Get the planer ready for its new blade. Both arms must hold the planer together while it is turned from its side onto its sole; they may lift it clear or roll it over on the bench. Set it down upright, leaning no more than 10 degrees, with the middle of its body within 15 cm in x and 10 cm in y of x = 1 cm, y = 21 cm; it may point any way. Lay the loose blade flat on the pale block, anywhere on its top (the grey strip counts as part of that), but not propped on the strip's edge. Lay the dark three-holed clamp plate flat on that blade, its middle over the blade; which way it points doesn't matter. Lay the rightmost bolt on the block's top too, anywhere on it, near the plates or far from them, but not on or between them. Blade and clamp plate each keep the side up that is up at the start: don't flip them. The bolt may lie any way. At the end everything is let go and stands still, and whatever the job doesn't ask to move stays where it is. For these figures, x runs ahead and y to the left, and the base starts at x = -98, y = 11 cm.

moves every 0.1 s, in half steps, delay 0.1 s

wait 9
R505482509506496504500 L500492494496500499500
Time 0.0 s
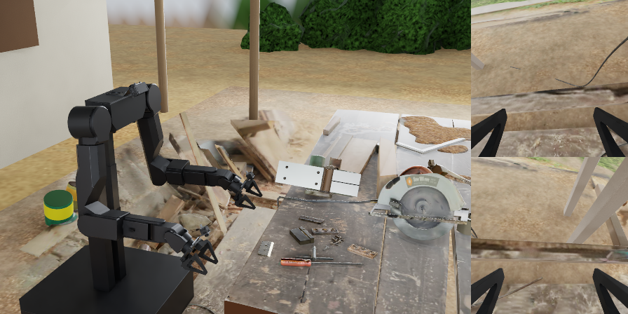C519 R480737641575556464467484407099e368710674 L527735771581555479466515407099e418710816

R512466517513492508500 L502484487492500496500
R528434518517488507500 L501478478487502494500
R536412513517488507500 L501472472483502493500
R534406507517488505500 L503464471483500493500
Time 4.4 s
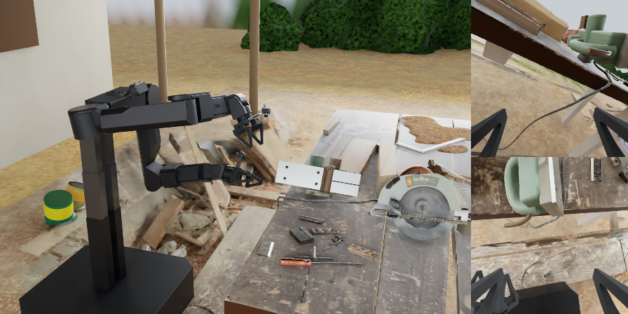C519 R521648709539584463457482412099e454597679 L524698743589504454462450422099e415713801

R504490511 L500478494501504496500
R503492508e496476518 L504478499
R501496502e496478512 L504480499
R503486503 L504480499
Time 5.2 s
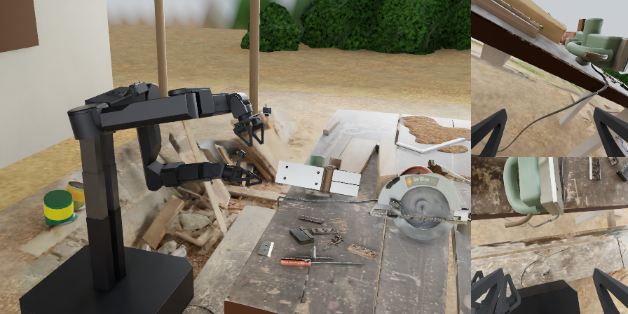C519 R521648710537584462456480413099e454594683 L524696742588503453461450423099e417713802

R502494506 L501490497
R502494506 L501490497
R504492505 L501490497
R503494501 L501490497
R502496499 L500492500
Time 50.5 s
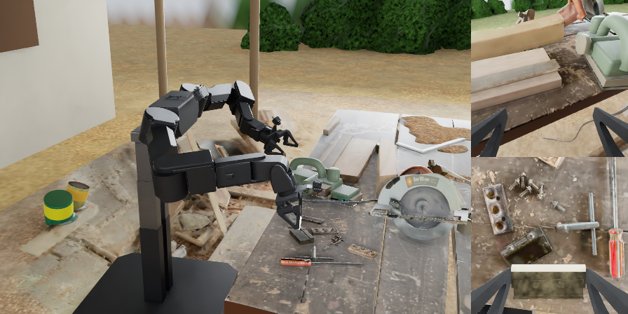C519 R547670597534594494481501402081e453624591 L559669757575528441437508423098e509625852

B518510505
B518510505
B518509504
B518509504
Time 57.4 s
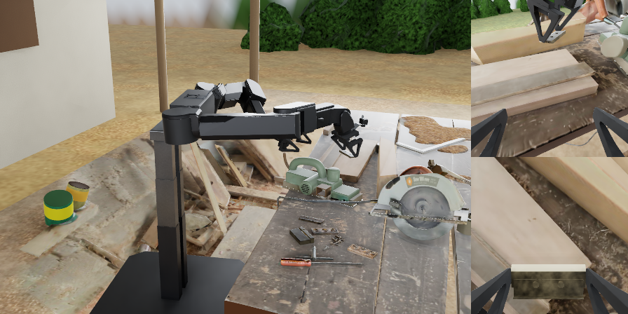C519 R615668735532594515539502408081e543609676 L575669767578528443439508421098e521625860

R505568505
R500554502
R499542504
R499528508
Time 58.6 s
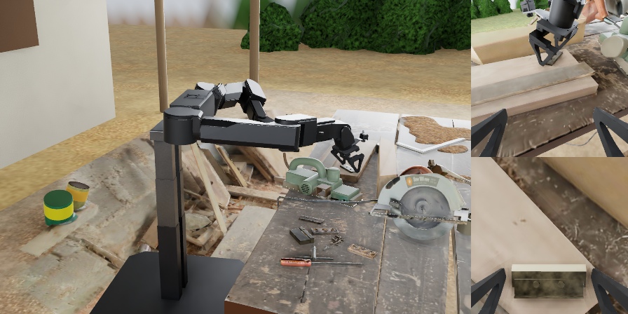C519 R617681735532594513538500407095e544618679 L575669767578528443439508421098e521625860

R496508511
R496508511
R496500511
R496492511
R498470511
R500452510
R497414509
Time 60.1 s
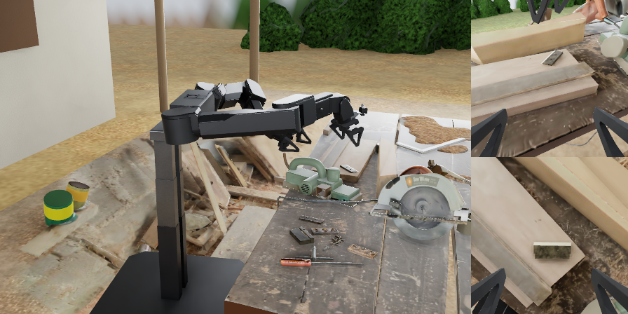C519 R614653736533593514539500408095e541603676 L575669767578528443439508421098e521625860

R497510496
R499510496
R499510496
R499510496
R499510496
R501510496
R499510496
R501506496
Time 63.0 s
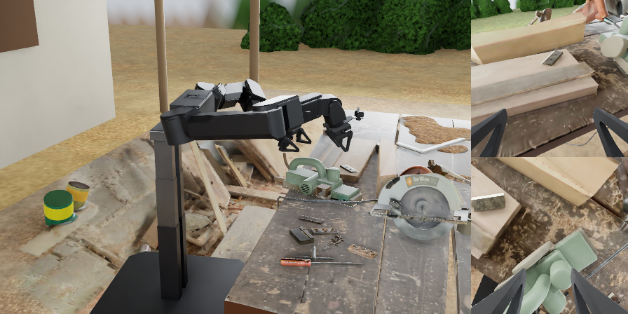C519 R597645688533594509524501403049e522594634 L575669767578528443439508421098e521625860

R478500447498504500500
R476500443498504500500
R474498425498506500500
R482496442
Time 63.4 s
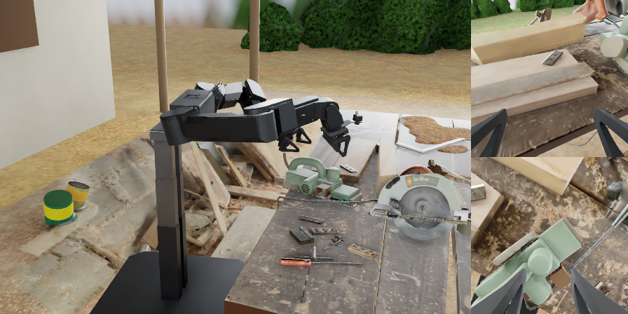C519 R593645676533594508521501402049e515594626 L575669767577528443439508421098e521625860

R481502449498504500500
R478508443498504500500
R474512423498508498500
R483508440496506499500e463490474
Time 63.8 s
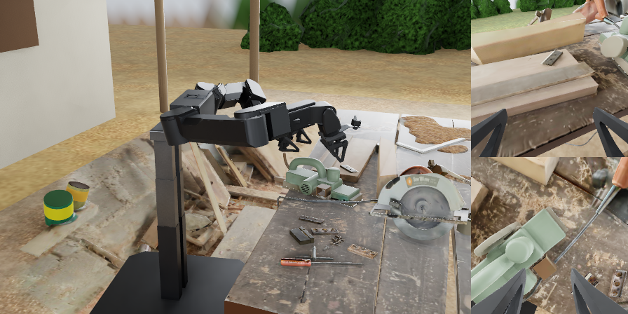C519 R588646665533594508517502402049e508595619 L575669767577528443439508421098e521625860

R481516449496504501500e470494479
R479520449498504500500
R473526432500508500500
R480526443498506502500
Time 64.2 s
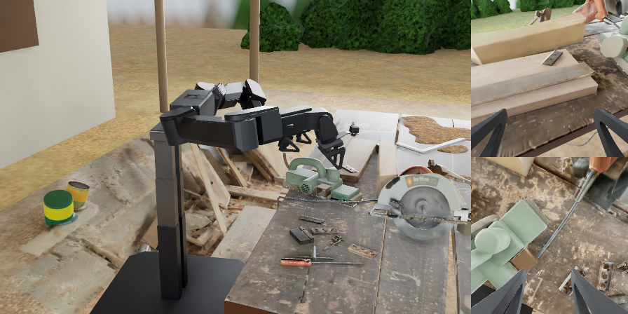C519 R584649652535594506513501401049e500596613 L575669767577528443439508421098e521625860

R481532451498504502500
R481542449498504502500
R471552432499506504500
R478542447499506504500
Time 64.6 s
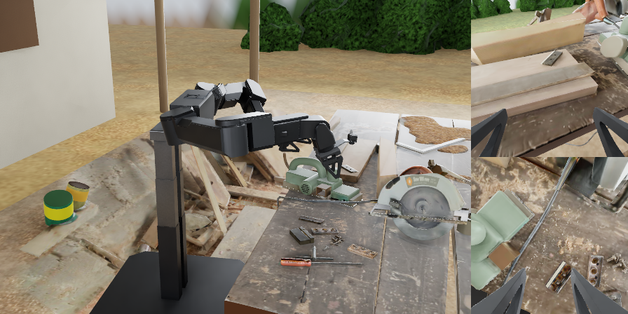C519 R581653644535593505511501401049e495599609 L575669766577528443439508421098e521625860

R481540451496506503500
R482542446496504501500
R471552432499508504500
R478542443499508504500
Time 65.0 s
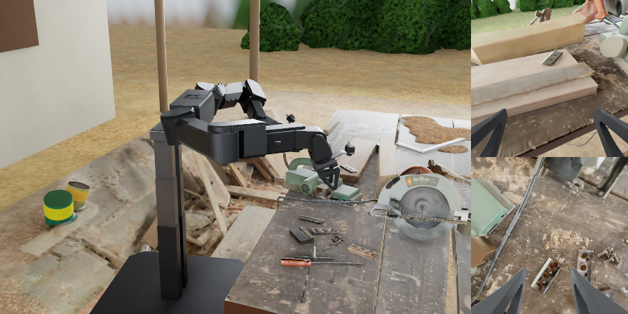C519 R578659634536593504509501400049e489602605 L575669766577528443439508421098e521625860

R481536451498506502500
R485534450
R479538443499508504500
R482536446499510504500
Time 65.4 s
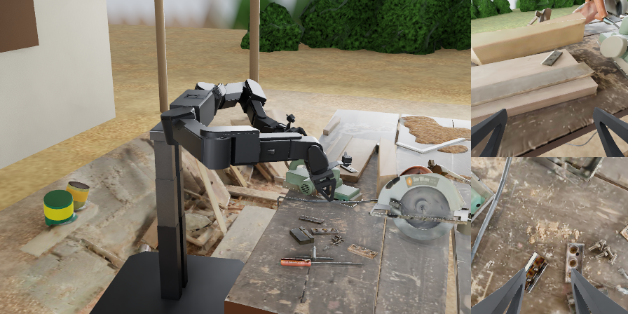C519 R574666625535594503506501400049e484605602 L575669766577528443439508421098e521625860

R489526461498506502500e488520492
R490524467e491518494
R493518473
R495508474
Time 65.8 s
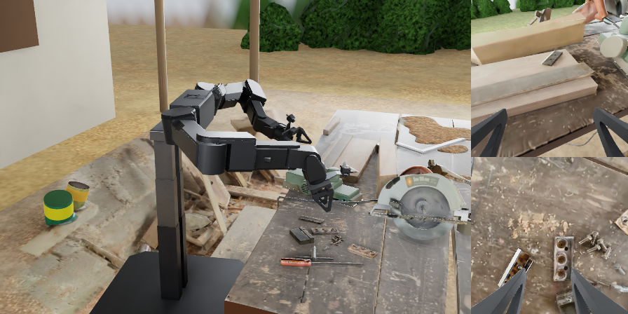C519 R572670620534594502504501400049e481608601 L575669766577528443439508421098e521625860

R495510474
R493514475498504500500
R493514475498506502500
R494514477
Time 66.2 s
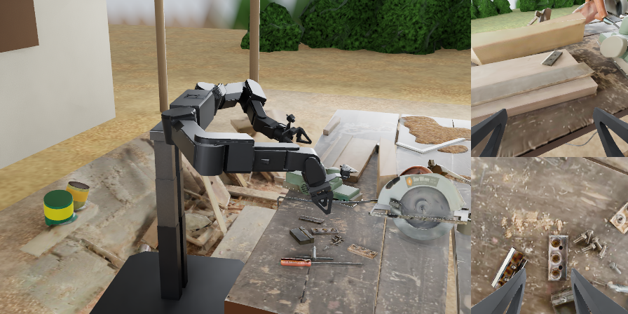C519 R571671618535594502503501400049e480608600 L575669766577528443439508421098e521625860

R497512482
R496510487
R496508489
R496508489
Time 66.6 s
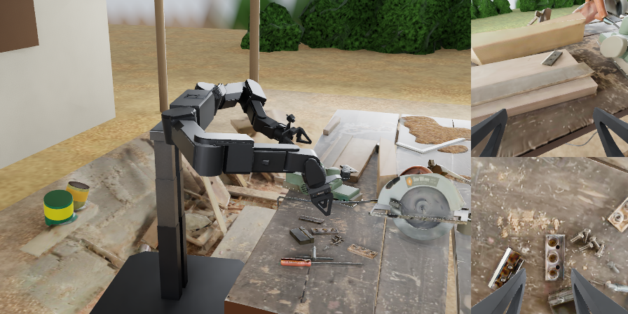C519 R571671617535594502503501400049e480608600 L575669766577528443439508421098e521625860

R496506491
R499504494
R499504496
R500504498
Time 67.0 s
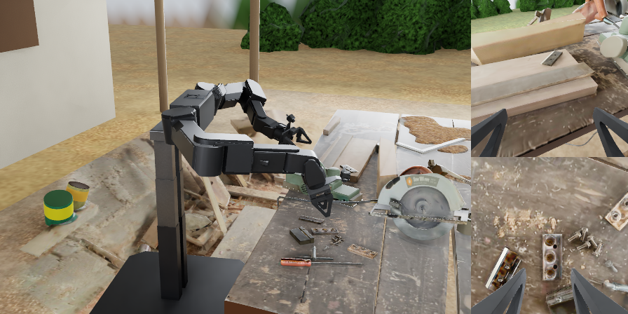C519 R571672616534594501502501400049e480609600 L575669766577528443439508421098e521625860

R498504498
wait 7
R500518498500500500508
R500536498500498500508
R495546497500498502505
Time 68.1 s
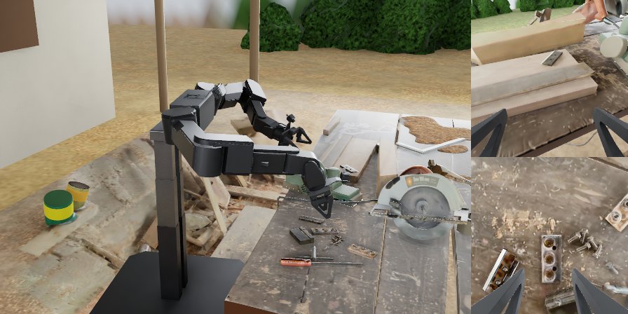C519 R571674616535594501502501400054e480609600 L575669766577528443439508421098e521625860

R497540494
R501532496
R501530496
R500526500
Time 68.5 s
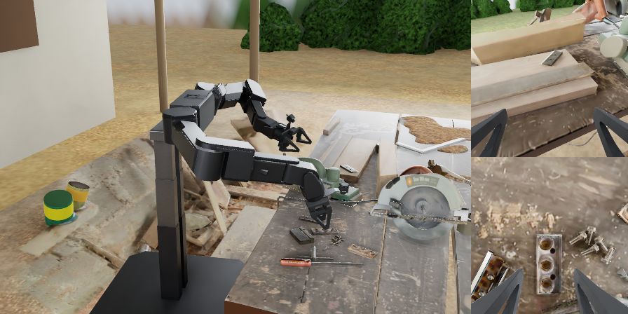C519 R570682615535594502502501400056e481612600 L575669766577528443439508421098e521625860

R503518504
R505514505
R507516505
R505516507
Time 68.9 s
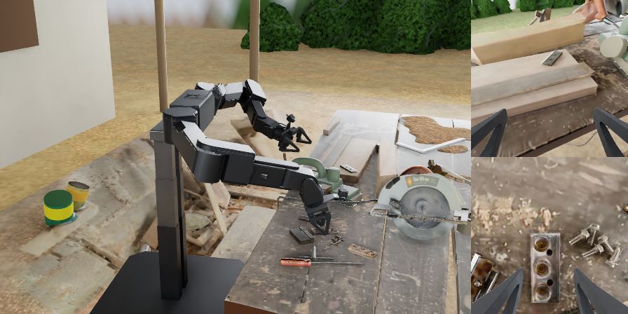C519 R570686614535594501502501400056e481613600 L575669766577528443439508421098e521625860

R505514507
R508510511
R508512511
R506514511
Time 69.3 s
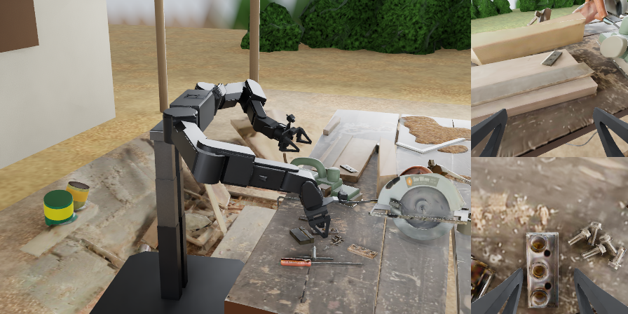C519 R570688613535594501501501400056e481614600 L575669766577528443439508421098e522625860

R506516509
R506516509498496502492
R504516509498498502492
R504516511501498504485
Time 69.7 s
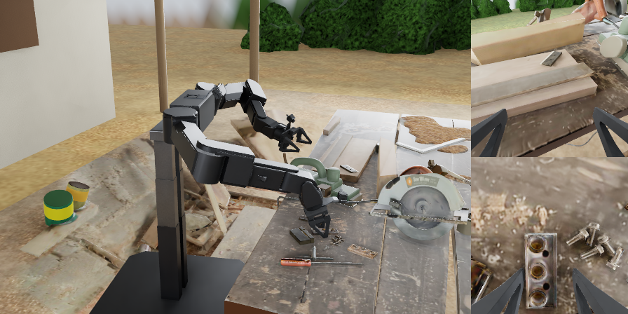C519 R570688612536593501502500400049e481614600 L575669766577528443439508421098e522625860

R503516514501496504485
R503514514501498504485
R503510518501496504485e513512504
R501510516501496504485
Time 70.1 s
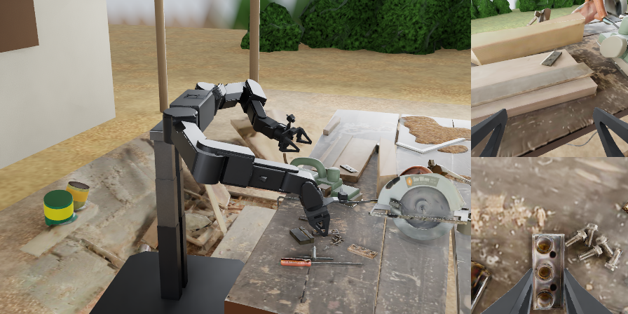C519 R570688612536593500502500400031e481614600 L575669766577528443439508421098e522625860

R501508516500498502485
R501508514500498502492
R501510514500496502492
R502494512500496502492
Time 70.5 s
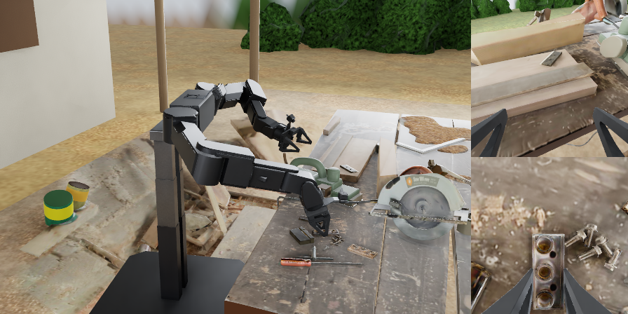C519 R570688612536593500501500400031e481615600 L575669766577528443439508421098e522625860

R500482512
R502462512
R506446513
R510432512
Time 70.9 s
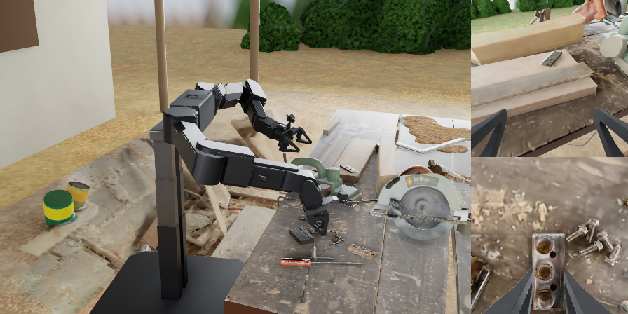C519 R568686613532595500503500400031e481614600 L575669766577528443439508421098e522625860

R514424508501500494490
R514442508503500493490
R514462510503498493490
R508478509
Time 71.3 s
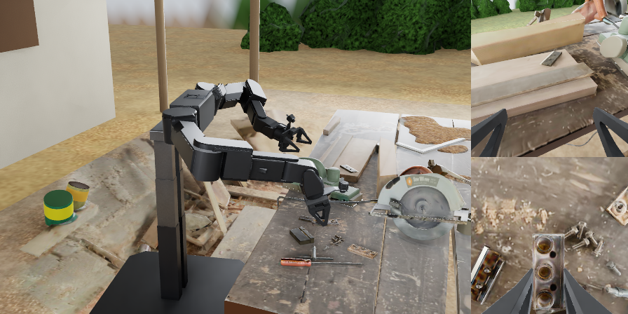C519 R569679613533595499502499400031e479612599 L575669766577528443439508421098e522625860

R508480509
R508480509
R508480509
R508480509
R508480509
R508480509
R505486507
R501494504
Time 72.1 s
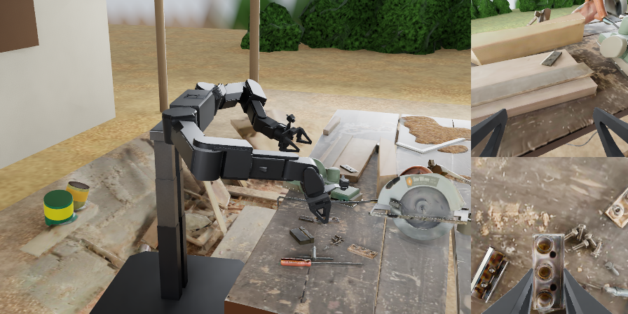C519 R570677613534594500502500400031e479611599 L575669766577528443439508421098e522625860

hold
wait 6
R511480526500498500490
R520462551500496500490
R536442583500490498490
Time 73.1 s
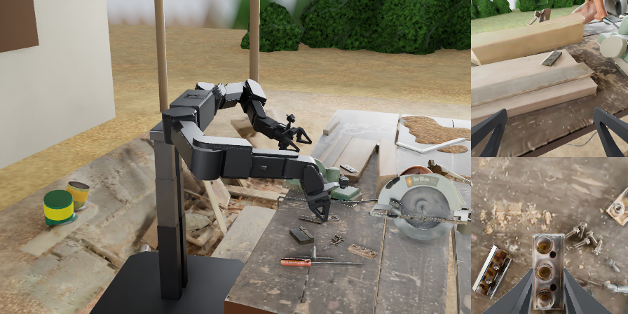C519 R570674615533594500501500400031e481610600 L575669766577528443439508421098e522625860

R547436609500484498490
R548434617500484498490
R543434610500486498490
R542434606500486498490e561482534
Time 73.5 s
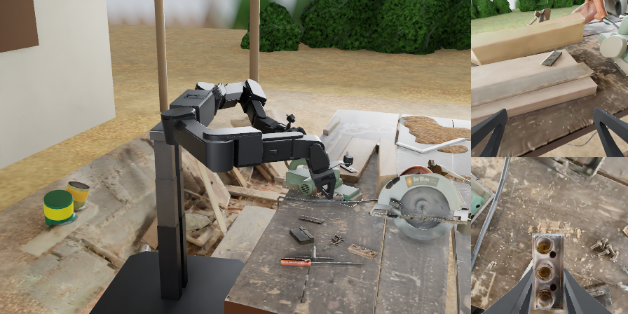C519 R577661634533594503507500400031e489605604 L575669766577528443439508421098e522625860

R542436606500486498490e564480537
R540450596499488496490
R534462583498490498490
R528466576500492500490
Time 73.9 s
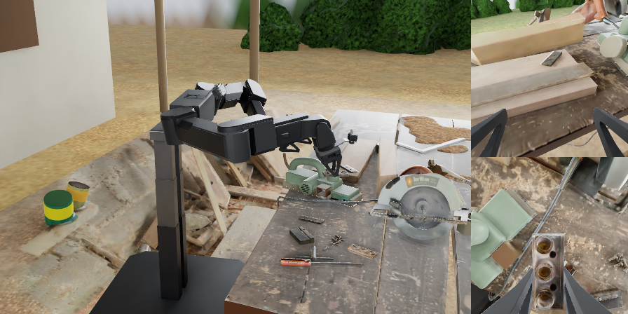C519 R582651649534594505513500401031e498602609 L575669766577528443439508421098e522625860

R522478551500494500490
R524482553498494498490
R529484558498496500490e542470541
R535480581500492500490e552464553
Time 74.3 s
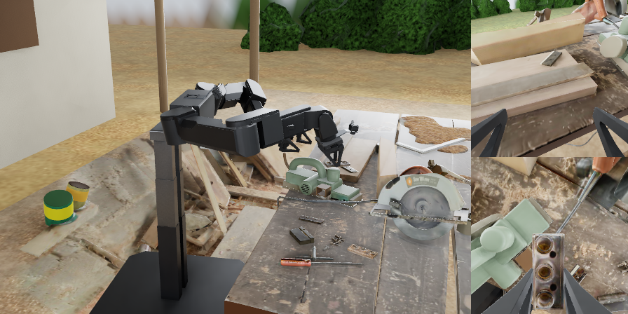C519 R586646661533594508517502401031e504598615 L575669766577528443439508421098e522625860

R526486554496494499490
R523502547496496501490
R526508554496498503490
R533506579498492502490
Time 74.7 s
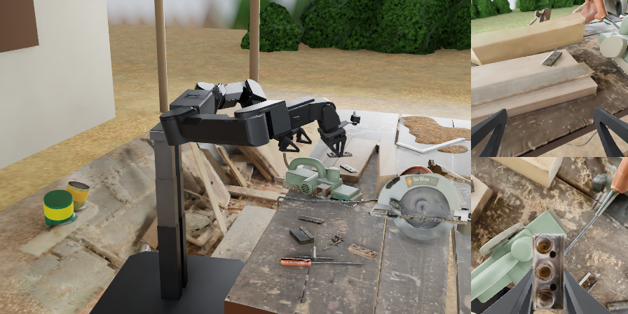C519 R590643671534594507520501402031e511594622 L575669766577528443439508421098e522625860

R523508561498492502490
R524510551
R527510560500498500490e538488550
R531510584500492500490e547486567
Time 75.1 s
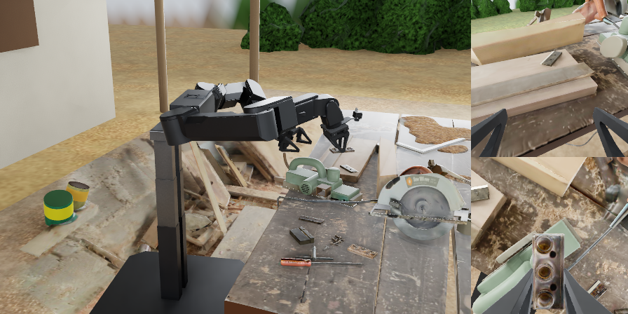C519 R595643682534594510523502403031e518593629 L575669766577528443439508421098e522625860

R520510555494494501490
R523508549496496501490
R528510556498496500490
R532516577498494500490
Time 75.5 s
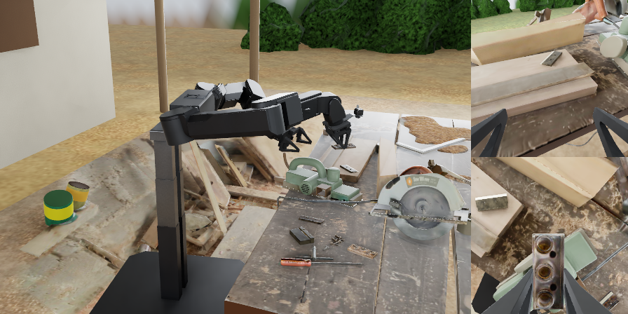C519 R598643691533594510526501404031e523592637 L575669766577528443439508421098e522625860

R519518560498494502490
R520526553498496502490
R525536557498498502490
R526546577499494504490
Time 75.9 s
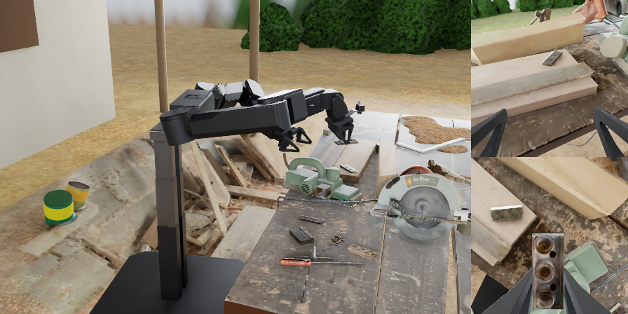C519 R603643703534593511529500404031e529592647 L575669766577528443439508421098e521625860

R515540560499494504490
R519542547498498502490
R525546550498498500490
R525558569498494502490
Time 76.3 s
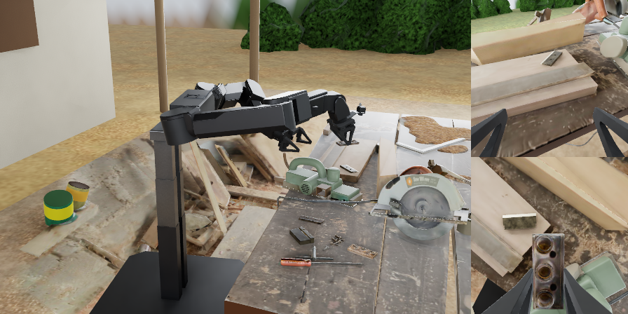C519 R607648713533593513532501405031e534595655 L575669766577528443439508421098e521625860

R514548554496494503490
R516548544
R524552544496498499490
R521566561496494501490
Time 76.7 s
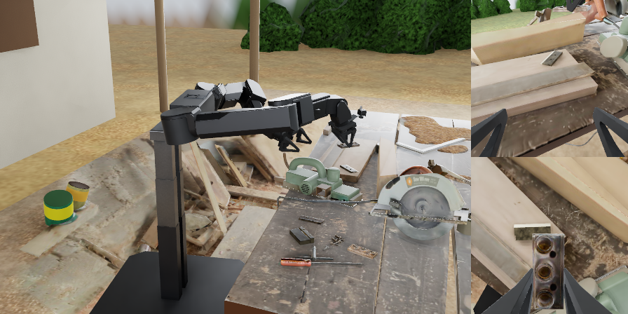C519 R609653722533593514535502406031e537598663 L575669766577528443439508421098e521625860

R510556545496496503490
R509550529
R514546520496500499490
R511554526
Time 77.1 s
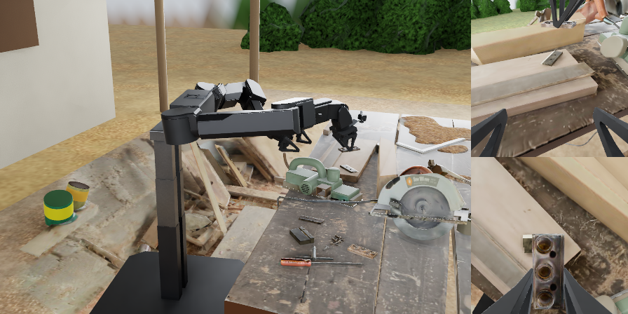C519 R612660729532593515537502407031e540602670 L575669766577528443439508421098e521625860

R504556532494496503490
R502548520
R504538509e506530511
R501536504e505530507
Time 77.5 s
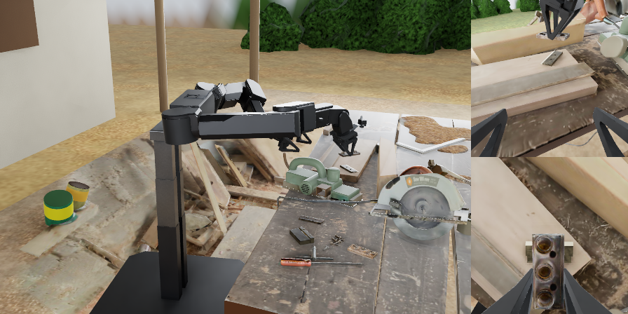C519 R613666732532594514538501408031e542606674 L575669766577528443439508421098e521625860

R496538511
R496530513
R498528511
R498530511
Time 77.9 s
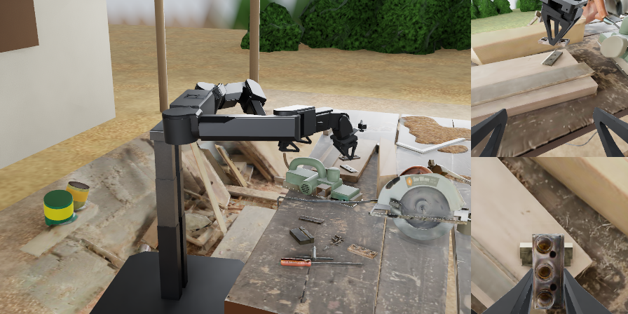C519 R613670732531594514538501408031e542609674 L575669766577528443439508421098e521625860

R498526511
R499520508
R499516508
R499516508
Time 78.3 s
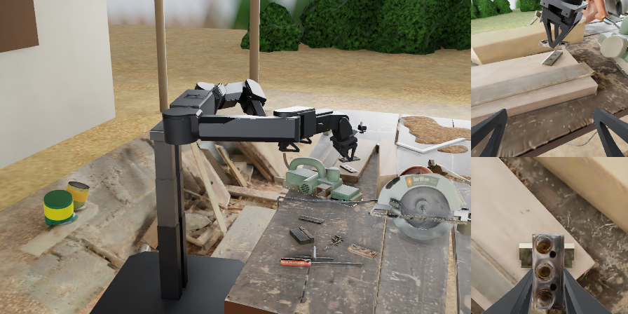C519 R613671732531594514538501407031e542610674 L575669766577528443439508421098e521625860

R499516508
R500516510
R499516508
R500516510
R500516510
R500516510
R498516511
R498516511
R496514511
R497512509
R497512509
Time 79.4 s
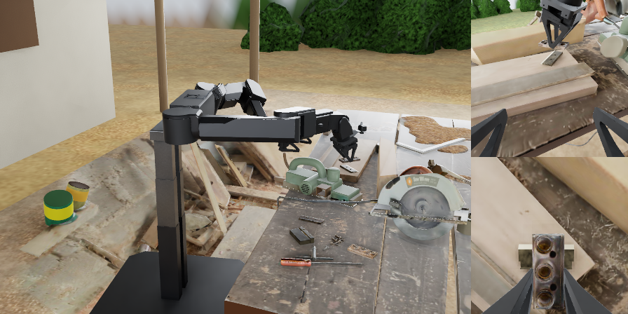C519 R613671732531594513538500407031e543611674 L575669766577528443439508421098e521625860

R497512509
R497512509
R497512509
R497510509
R500506502
hold
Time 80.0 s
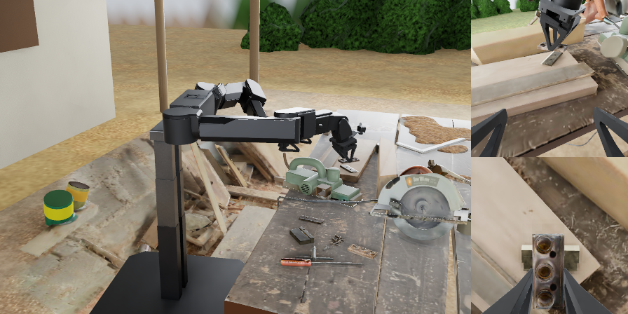C519 R613672734531594514539501408031e543611675 L575669766577528443439508421098e521625860

hold
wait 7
R499506504
R499512508
R499518508
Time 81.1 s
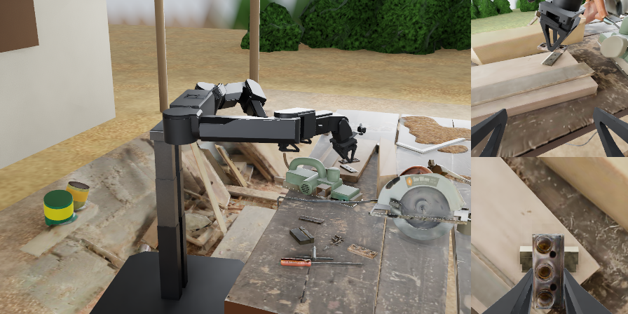C519 R613673734531594513538500408031e543612675 L575669766577528443439508421098e521625860

R499520504
R500518498
R501516496
R502510498
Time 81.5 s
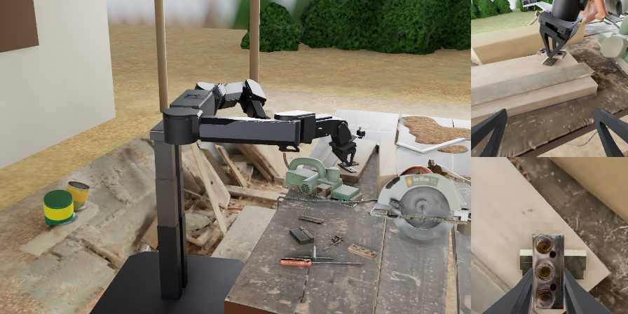C519 R613678734531594513539500408031e543614676 L575669766577528443439508421098e521625860

R502506498
R500502500500500500517
R498500500500500500517
R498500500500500500513
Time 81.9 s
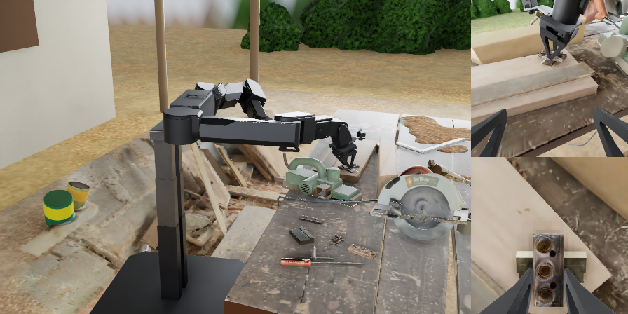C519 R613679734531594513538500408039e543615676 L575669766577528443439508421098e521625860

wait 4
R500492500
R500484500
R502462500
R502442500
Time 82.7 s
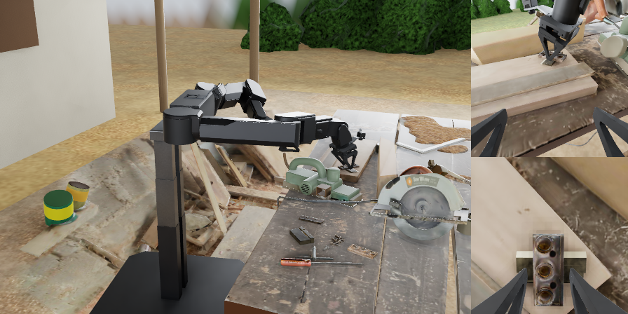C519 R613679734530595512538500408046e543614676 L575669766577528443439508421098e521625860

R502404500e493458483
R498378500e490446479
R496374501507498495500
R494380487505500495500
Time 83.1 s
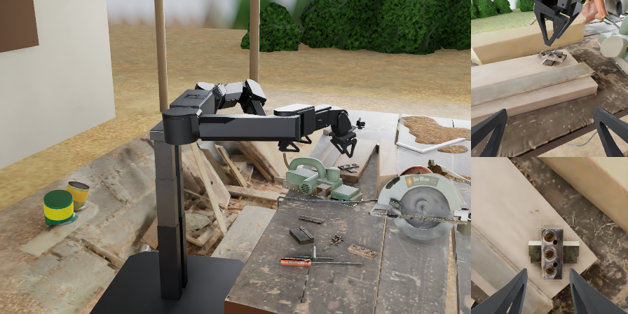C519 R612665735530595512539499408046e542609676 L575669766577528443439508421098e521625860

R497424482
R502462487
R499486494
R499490492
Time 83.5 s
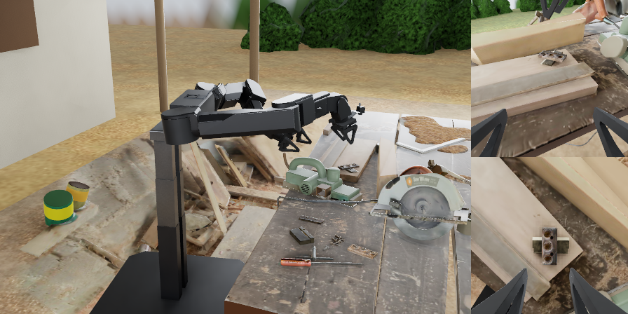C519 R612653734533594512539498408046e541602674 L575669766577528443439508421098e521625860

R499490494
R499490492
R499490494
R499490494
R499490494
R499490492
R499490492
R501490492
R501488492
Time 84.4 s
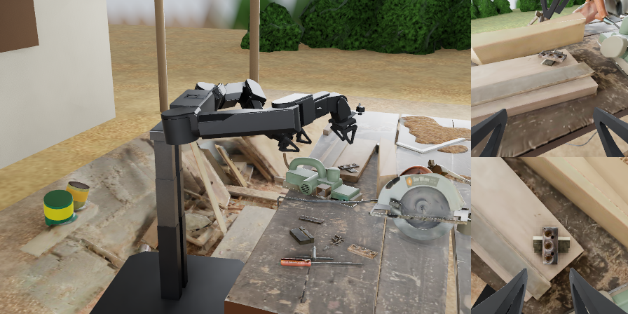C519 R611653734532594512539499408046e541602673 L575669766577528443439508421098e521625860

R501488492
R501492494
R499494496
R499494496
